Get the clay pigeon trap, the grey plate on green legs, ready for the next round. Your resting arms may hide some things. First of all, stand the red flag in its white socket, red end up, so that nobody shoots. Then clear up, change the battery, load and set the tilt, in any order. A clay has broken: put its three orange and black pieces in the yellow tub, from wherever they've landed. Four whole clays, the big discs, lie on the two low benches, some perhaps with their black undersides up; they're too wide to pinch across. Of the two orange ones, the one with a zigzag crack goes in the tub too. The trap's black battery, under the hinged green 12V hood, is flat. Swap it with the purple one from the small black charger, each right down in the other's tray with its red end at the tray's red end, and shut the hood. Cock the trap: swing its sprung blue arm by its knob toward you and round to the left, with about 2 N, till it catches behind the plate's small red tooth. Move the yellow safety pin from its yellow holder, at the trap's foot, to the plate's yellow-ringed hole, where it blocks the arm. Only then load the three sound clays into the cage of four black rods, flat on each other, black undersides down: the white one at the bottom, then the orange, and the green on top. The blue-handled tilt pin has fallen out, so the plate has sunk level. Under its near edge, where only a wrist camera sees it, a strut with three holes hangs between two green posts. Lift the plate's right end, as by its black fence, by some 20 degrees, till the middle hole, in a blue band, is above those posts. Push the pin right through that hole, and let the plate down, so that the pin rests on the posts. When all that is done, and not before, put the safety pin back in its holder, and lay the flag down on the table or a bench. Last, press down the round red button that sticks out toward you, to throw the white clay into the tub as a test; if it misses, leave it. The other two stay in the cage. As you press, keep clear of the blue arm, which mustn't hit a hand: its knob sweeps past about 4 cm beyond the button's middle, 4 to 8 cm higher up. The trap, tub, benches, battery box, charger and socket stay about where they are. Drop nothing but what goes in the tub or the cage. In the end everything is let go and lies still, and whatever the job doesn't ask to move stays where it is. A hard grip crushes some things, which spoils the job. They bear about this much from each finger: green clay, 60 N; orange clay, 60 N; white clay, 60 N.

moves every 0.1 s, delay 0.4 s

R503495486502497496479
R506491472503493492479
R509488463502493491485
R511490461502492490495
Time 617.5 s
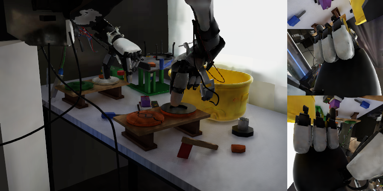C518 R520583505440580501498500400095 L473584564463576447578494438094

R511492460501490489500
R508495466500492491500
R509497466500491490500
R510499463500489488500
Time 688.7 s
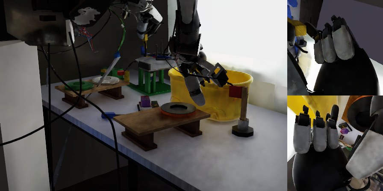C518 R539581499500600500487500401068 L497556640502600502568497574018

L502501500
hold
hold
hold
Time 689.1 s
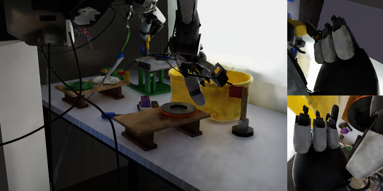C518 R539581499500600500487500401068 L499556641501600502566498575018

hold
L500507500
L500512500
L500514500500501501490
L500508500
L501506500
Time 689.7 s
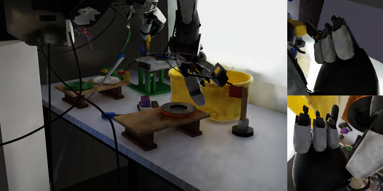C518 R539581499500600500487500401068 L499557641500600502566498575018

L500506501
L499508501
L500508501
L500507501
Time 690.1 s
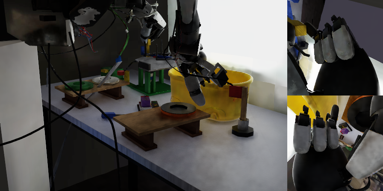C518 R539581499500600500487500401068 L500561640500600501567499575018

L500506501
L500503501
hold
hold
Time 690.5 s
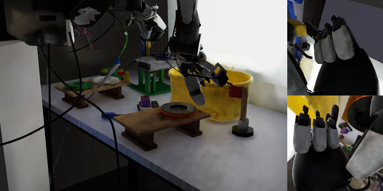C518 R539581499500600500487500401068 L500564640500600501567499575018

hold
L500500501501500501528
L500500501501501501528
L500500501500501500521
L499499500499500500513
L500482499500500500509
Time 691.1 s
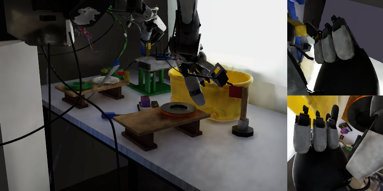C518 R539581499500600500487500401068 L500565640500600501567499575018

L500464499500499500507
L491465490501500497505
L482477479501500494505
L475487478502501496500
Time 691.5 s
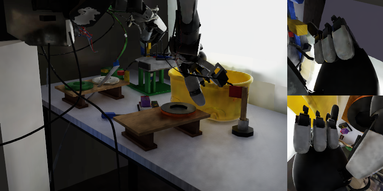C518 R539581499500600500487500401068 L500563640498600502567500574034

L470496479503501497500
L469503477502500497500
L467508474502501499500
L476505483
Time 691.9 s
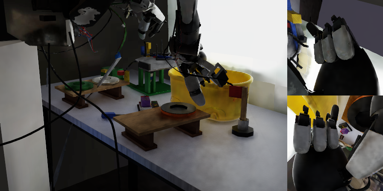C518 R539581499500600500487500401068 L497554635503600504568495573036

L477506483
L476509479501501499500
L472512473
L478508483
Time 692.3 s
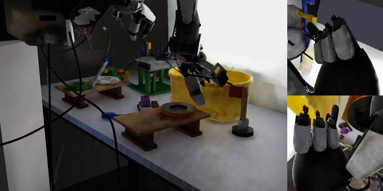C518 R539581499500600500487500401068 L488554626507600506568491573036

L479508483
L478511479500501501500
L474515473
L481510481
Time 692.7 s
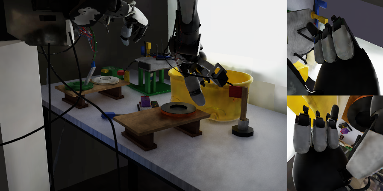C518 R539581499500600500487500401068 L481558618509599506569489571036

L481511482500502502500
L480514478
L476518473499502503500
L483512481500502503500
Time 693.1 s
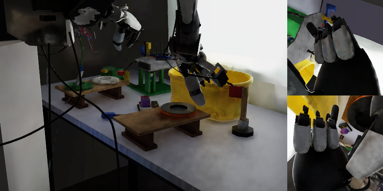C518 R539581499500600500487500401068 L474562610509599505570490571036

L484512482500502503500
L482516479499502503500
L478520476499503504500
L484515482499503504500
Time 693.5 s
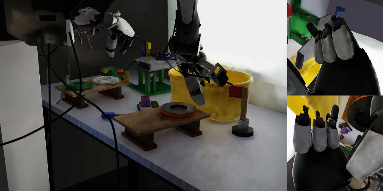C518 R539581499500600500487500401068 L467568601508600504571492570036

L487512486500502503500
L489511487499502502500
L489511488500502503500
L491510488499502502500
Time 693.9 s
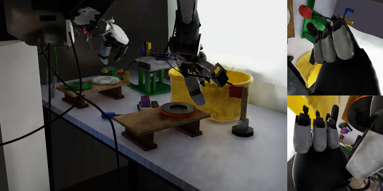C518 R539581499500600500487500401068 L461574594505600502573495568036

L493508490
L494507492500501502500
L495506494
L496505493499501501500
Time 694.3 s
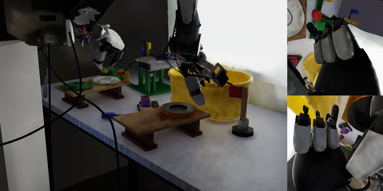C518 R539581499500600500487500401068 L457578590503600502574496567036

L496505493
L495505494499502501500
L497504496
L498502498
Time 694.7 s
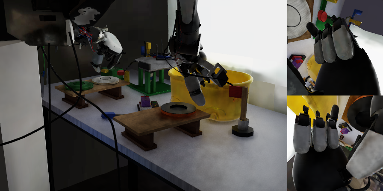C518 R539581499500600500487500401068 L455580588502600501574497567036

hold
hold
hold
hold
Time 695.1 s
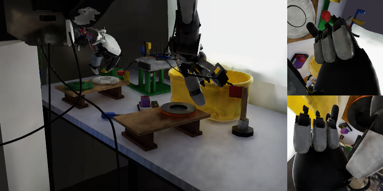C518 R539581499500600500487500401068 L454582586502600501576498566036

L512502492500500501506
L524503484500500501506
L535506477498500499505
L537508475498501499505
L528513480
L520518484
L509521491
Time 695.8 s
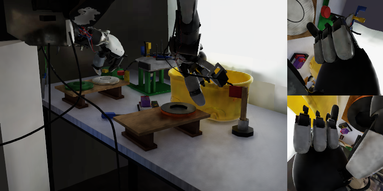C518 R539581499500600500487500401068 L459582583500600502575499566037

L503521496
L500513499
L500505500
L495501508
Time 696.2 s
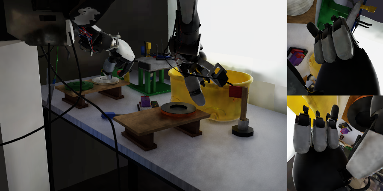C518 R539581499500600500487500401068 L468586577501600500576499565038

L489500515
L484499521
L482498523
L482498523
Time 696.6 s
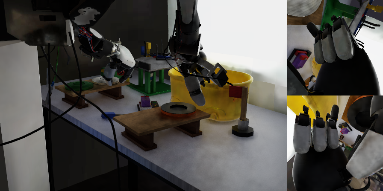C518 R539581499500600500487500401068 L468591577501600500576500565038

L481498523
L480498523
L480498523
L485498516
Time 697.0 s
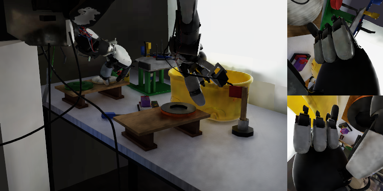C518 R539581499500600500487500401068 L464591582502600499576499565038

L491498510
L498483503
L502467499
L501466498493496495500
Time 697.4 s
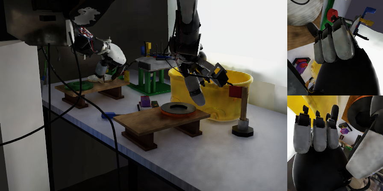C518 R539581499500600500487500401068 L458591589502600499577499564038

L498475497486494491500
L492486499483493492500
L492492501483493493500
L493496501483493494500
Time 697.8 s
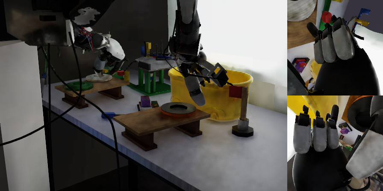C518 R539581499500600500487500401068 L458583589502600497576500565038

L494498501483493494500
L495498501483493494500
L494498501483493495500
L495497501482493496500
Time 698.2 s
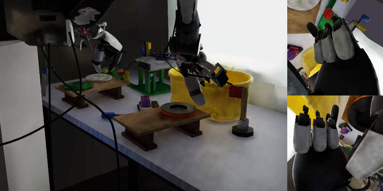C518 R539581499500600500487500401068 L457581586512596475572509569038

L496497501482494496500
L498496500482493496500
L497497501483494498500
L499497501482493498500
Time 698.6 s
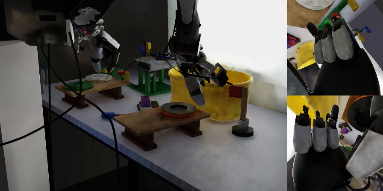C518 R539581499500600500487500401068 L456581584523586454567521571038

L500498501481493498500
L500498502481493499500
L500498501481494500500
L500497502481494501500
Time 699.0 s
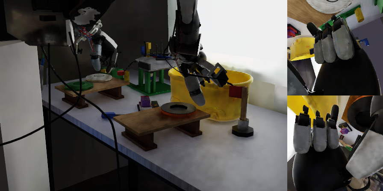C518 R539581499500600500487500401068 L455580583531570436562536570038

L499497504481495502500
L494497508482497504500
L492497511483497504500
L490497515482496505500
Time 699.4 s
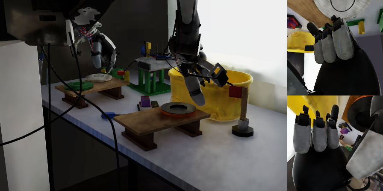C518 R539581499500600500487500401068 L456578583542547422555555563038

L490495517481494506500
L486495521482494507500
L483496522483494508500
L479497525484493510500
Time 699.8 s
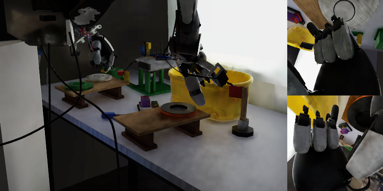C518 R539581499500600500487500401068 L453576586545528416548572550039

L476497526485493512500
L473498527487492514500
L471499526489492514500
L480501517494496509500
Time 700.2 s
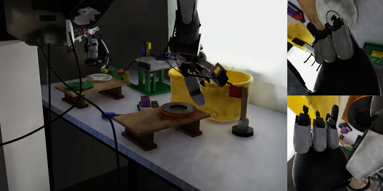C518 R539581499500600500487500401068 L447574594551513415535587535039

L480506516496495511500
L477508518495492514500
L474517518495490515500
L479523514495490513500
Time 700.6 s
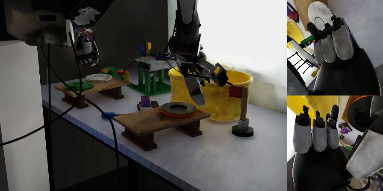C518 R539581499500600500487500401068 L438573603557511419518595526039

L485521507496492509500
L493520500496494505500
L500517498497495503500
L504515498498496501500
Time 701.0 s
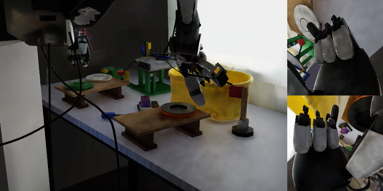C518 R539581499500600500487500401068 L431576609565517426499598521039

L504512498499496501500
L502510498499497501500
L502508498498498501500
L503508498498497500500
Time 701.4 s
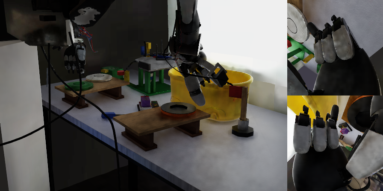C518 R539581499500600500487500401068 L429583610570518431490598515039

L502509498499497500500
L502508498
L502505499
L502502500
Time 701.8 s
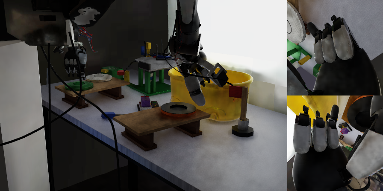C518 R539581499500600500487500401068 L430586609573518434488598513039

hold
hold
hold
hold
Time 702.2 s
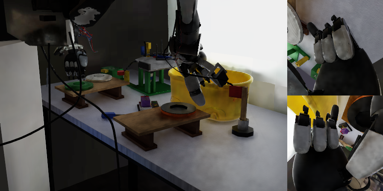C518 R539581499500600500487500401068 L430588609574518435487598512039

L507508503499493500500
L511515505499487500500
L510517503500488500500
L509511496500494500500
L510504493
L511499493
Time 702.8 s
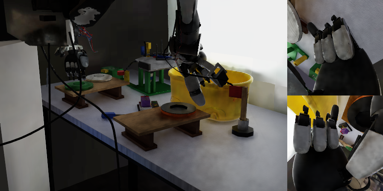C518 R539581499500600500487500401069 L432590610578518440486598511039

L509498496
L508498497
L507499496
L507499496
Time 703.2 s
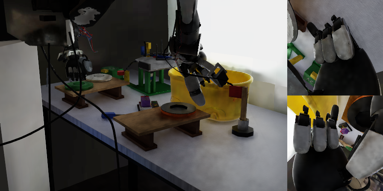C518 R539581499500600500487500401069 L436594609583517446485598509039

L507498496
L505498497
L502498499
hold
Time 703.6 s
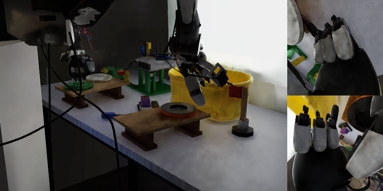C518 R539581499500600500487500401069 L439594607582517446486598510039

hold
hold
L500500501500500500460
L500500501500500500460
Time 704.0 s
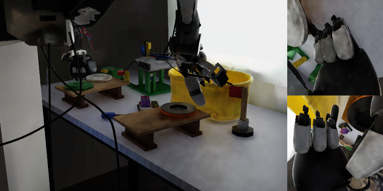C518 R539581499500600500487500401069 L440594606582517446486598510039

L500500500500500500473
L500500499500500500490
L500500500500500500490
L500500500500500500490
hold
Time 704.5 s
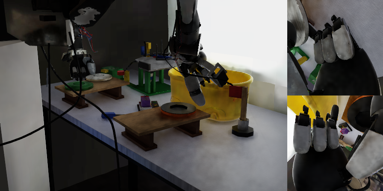C518 R539581499500600500487500401069 L440593607582518446486598510014

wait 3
L501479497
L502457494501499499490
L512448484504494496490
L523449478507490493490
L531462478507486491490
L534472482507485490490
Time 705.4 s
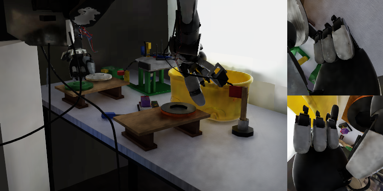C518 R539581499500600500487500401069 L440591605583517446485598509014

L523484491506489493490
L522486493504489492490
L527485495505486491490
L534481495505482489490
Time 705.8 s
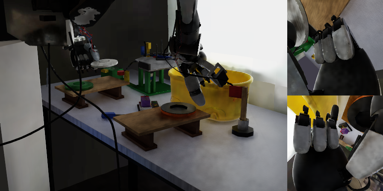C518 R539581499500600500487500401069 L448576598590513459493599515014

L533480494504483488490
L532480494504482489490
L532480495504481490490
L531477494505481491490
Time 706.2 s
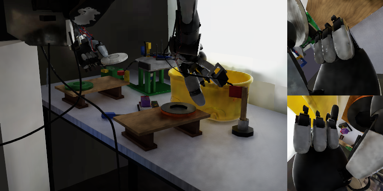C518 R539581499500600500487500401069 L458571595597505476500598521014

L530476494505480492490
L528473498502480494490
L527472502501481495490
L526473511495480496490
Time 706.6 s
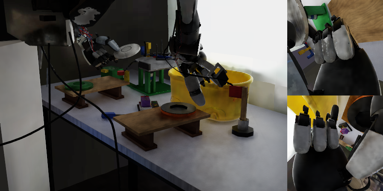C518 R539581499500600500487500401069 L471565593600492500508596529014

L525474516493483498490
L526479521488485501490
L529483522485487503490
L521490514489492502490
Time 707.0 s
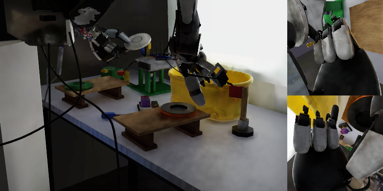C518 R539581499500600500487500401069 L481556593596485524507594534014

L521494511489495504490
L521497512487496507490
L519495512489496505490
L518497508490498505490
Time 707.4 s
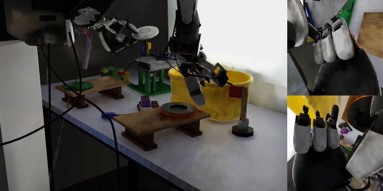C518 R539581499500600500487500401069 L491548603589492546499598520014

L516500505490498506490
L516499506491498506490
L513498504494499504490
L512499502494500504490
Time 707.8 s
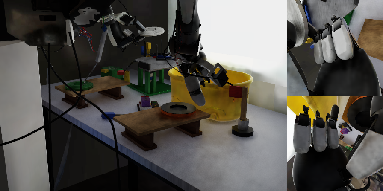C518 R539581499500600500487500401069 L495548606587505550490599506014

L510501502494499505490
L510501502494499505490
L511500501494500504490
L511500502494499504490
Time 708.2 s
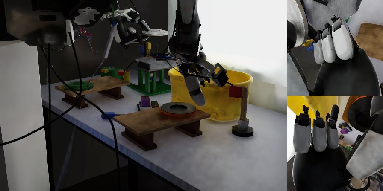C518 R539581499500600500487500401069 L499548609584517551483598495014

L509499501496499503490
L506499499
L504498498
L502499500
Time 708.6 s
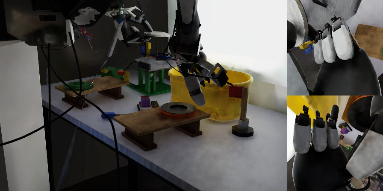C518 R539581499500600500487500401069 L501549610582527550476596487014

hold
hold
hold
hold
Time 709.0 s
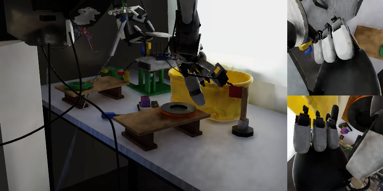C518 R539581499500600500487500401069 L503549610581530550474595484014

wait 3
L500500500497502502490
L501500500495504505490
L501501501496502504490
hold
L500506499
L499511499
